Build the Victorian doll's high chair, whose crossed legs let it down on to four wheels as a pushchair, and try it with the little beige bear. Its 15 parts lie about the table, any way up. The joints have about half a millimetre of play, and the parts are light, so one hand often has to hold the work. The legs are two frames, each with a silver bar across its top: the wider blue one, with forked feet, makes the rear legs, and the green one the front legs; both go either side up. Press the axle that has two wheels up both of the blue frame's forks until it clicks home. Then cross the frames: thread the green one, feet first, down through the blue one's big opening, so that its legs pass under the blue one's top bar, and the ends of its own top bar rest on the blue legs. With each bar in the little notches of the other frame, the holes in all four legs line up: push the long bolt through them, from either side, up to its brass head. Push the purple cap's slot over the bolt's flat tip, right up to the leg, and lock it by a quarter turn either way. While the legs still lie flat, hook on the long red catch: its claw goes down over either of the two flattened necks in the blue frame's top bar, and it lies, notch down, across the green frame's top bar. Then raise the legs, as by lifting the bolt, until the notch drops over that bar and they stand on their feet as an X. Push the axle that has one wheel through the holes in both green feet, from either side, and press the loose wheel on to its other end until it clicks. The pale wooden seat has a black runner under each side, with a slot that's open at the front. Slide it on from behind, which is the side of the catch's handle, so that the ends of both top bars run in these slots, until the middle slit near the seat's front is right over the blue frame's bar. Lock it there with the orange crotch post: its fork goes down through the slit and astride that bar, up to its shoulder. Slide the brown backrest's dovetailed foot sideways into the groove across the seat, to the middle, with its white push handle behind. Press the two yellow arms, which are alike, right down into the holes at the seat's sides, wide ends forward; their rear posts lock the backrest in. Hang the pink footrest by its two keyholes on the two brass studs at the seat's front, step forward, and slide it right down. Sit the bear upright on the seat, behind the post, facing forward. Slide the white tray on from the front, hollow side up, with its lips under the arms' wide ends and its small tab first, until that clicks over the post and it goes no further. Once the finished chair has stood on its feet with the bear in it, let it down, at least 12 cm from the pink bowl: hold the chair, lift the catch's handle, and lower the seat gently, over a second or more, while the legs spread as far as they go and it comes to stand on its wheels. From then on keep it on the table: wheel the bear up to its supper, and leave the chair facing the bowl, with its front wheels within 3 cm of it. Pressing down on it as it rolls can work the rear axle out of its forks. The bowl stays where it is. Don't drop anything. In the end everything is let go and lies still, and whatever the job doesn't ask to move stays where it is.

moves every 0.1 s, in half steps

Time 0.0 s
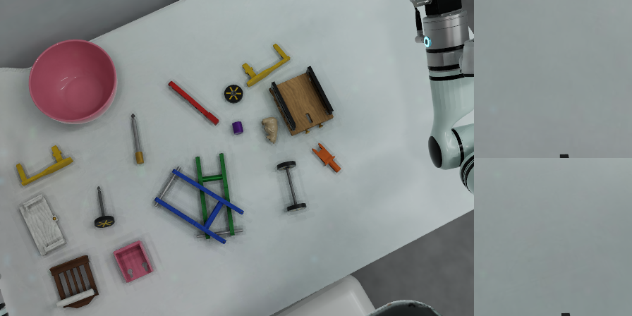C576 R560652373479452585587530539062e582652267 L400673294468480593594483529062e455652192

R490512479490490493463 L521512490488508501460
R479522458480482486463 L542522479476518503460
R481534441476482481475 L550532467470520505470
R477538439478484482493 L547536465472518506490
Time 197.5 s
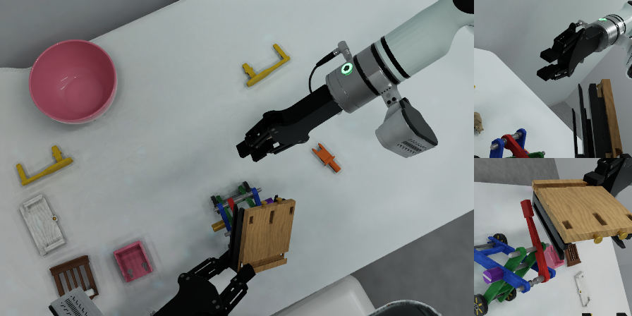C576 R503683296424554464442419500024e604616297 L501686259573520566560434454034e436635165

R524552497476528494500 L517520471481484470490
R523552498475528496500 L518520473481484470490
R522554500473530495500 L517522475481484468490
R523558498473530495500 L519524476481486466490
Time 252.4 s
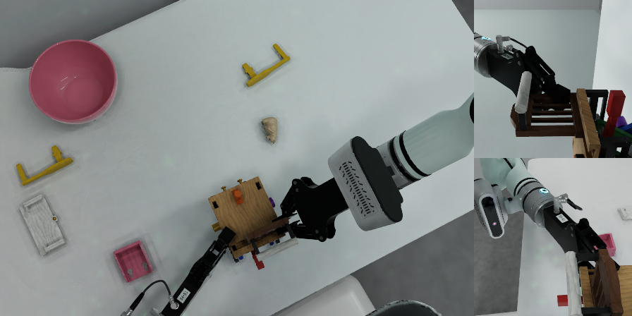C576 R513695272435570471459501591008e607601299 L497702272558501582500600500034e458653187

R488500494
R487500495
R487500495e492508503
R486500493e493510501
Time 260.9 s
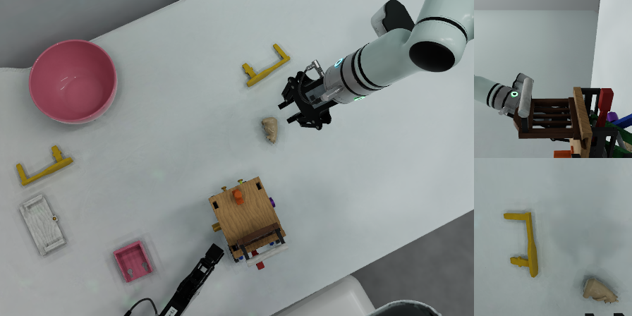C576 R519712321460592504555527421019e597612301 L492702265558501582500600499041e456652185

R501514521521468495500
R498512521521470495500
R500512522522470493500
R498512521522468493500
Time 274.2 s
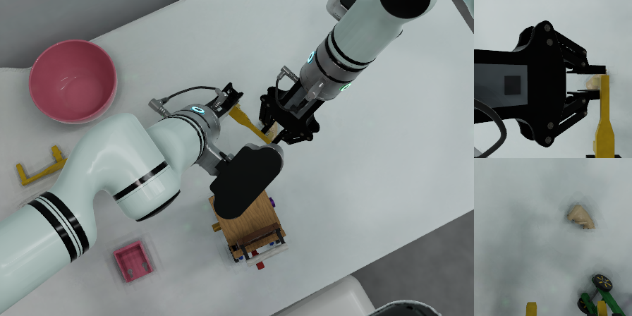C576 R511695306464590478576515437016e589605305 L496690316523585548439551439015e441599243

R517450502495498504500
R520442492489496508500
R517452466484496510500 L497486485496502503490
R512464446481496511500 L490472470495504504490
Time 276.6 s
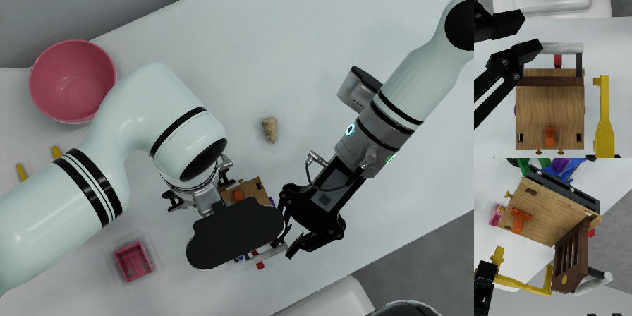C576 R513674264448560439581511443015e605614297 L487686282501600500409501458015e450587248

L510514503
L510512503
L510512503
L510512503
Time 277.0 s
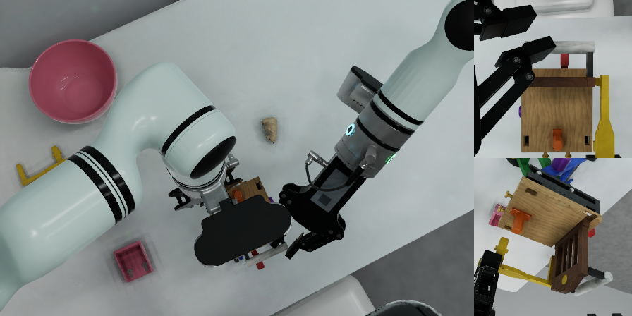C576 R513674264448560439581511443015e605614297 L489688282501600500409501458015e451588248

L506510501
L503504499
hold
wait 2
L502504501
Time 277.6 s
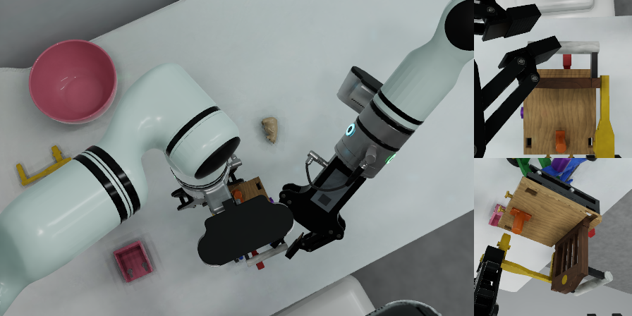C576 R513674264448560439581511443015e605614297 L490689282501600500409501458015e452589249

L504506502
L504508502
L502510501
L500514500
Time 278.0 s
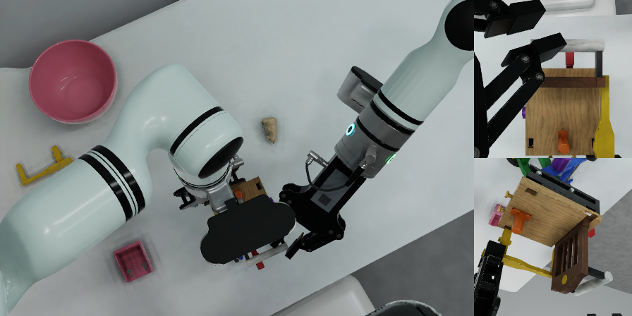C576 R513674264448560439581511443015e605614297 L490690283501600500409501458015e453590249

L500516500
L501510498
L501504498
hold
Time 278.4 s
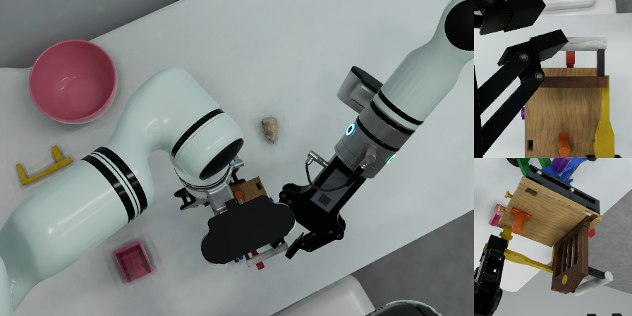C576 R513674264448560439581511443015e605614297 L490692283500600500409501458015e453591249

hold
L499508497
L499514497
L501510498
L500510500
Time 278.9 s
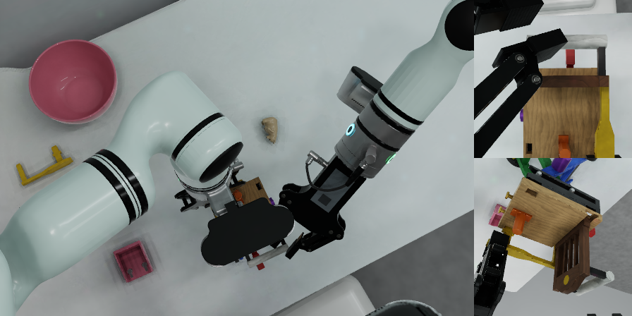C576 R513674264448560439581511443015e605614297 L490693283501600500409501458015e453592249

L500512500
L500508500
hold
hold
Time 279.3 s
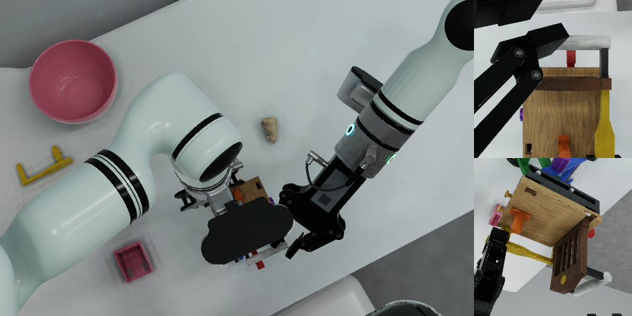C576 R513674264448560439581511443015e605614297 L490694283500600500409501458015e453593249

L501504498
L501504498
L501504498
L501504498
L501504498
L501504498
L501504498
L501504498
L501504498
L501502498
L502502496500502500514
L502504496500502500509
L501504498500500500506
hold
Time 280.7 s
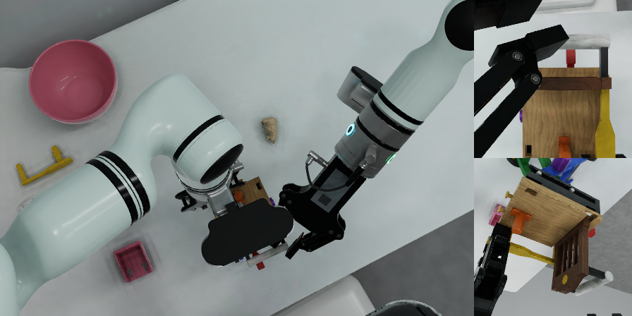C576 R513674264448560439581511443015e605614297 L490695283500600500409501459024e453592249

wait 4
L500480500
L500460500
L480454508510500498500
L458462512519500498500
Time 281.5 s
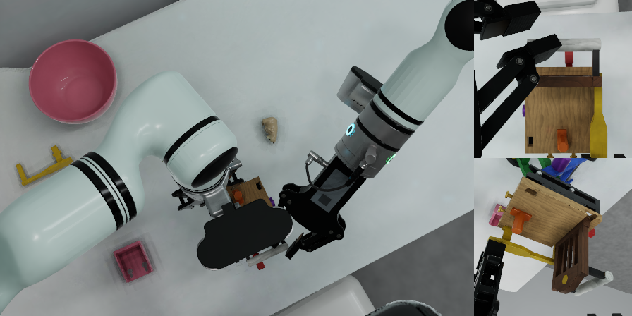C576 R513674264448560439581511443015e605614297 L488689283501600504409503459023e449589247

L436488515521498499500
L429510516518498500500
L426522514516498499500
L453514510510498498500
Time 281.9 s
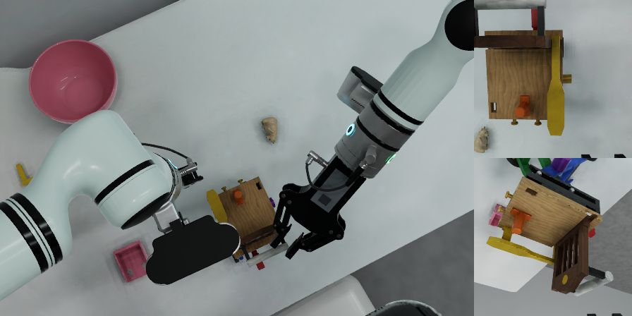C576 R513674264448560439581511443015e605614297 L477690286502599516409508459023e439587241

L453516508509498500500
L446520513513498502500
L427528512513498505500e458530463
L455518509508498502500e471528474
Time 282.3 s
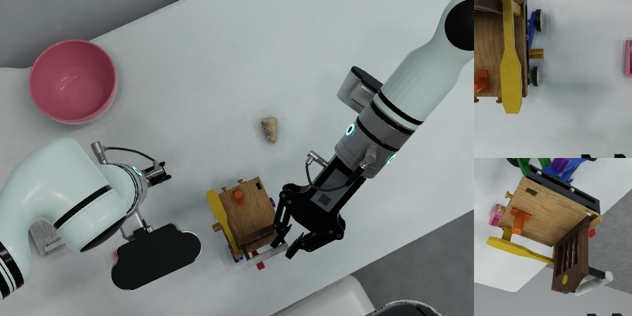C576 R513674264448560439581511443015e605614297 L466694289500597524409510459023e432590236

L456520507507498504500
L445522515511498505500
L428530513511498505500
L453518508507498504500e480526474
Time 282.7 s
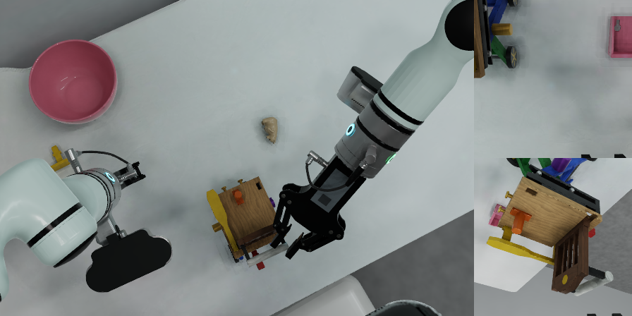C576 R513674264448560439581511443015e605614297 L455700291497595530410510459023e427595230

L453518510506496505500e483530476
L448526514509498505500
L434534511508498506500
L455522504504498505500
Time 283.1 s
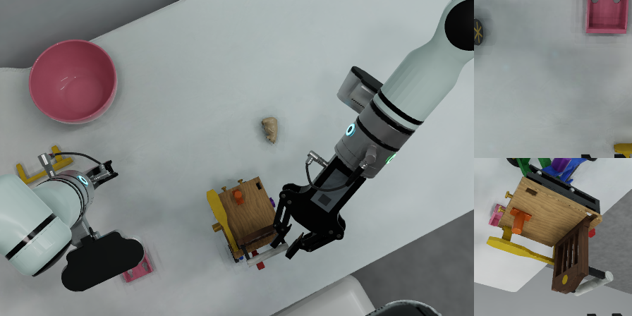C576 R513674264448560439581511443015e605614297 L444704293493593535410509458023e424601226

L456522507504496505500
L448528514508498506500e494536481
L431534512506496510500e494542477
L459524506504496505500
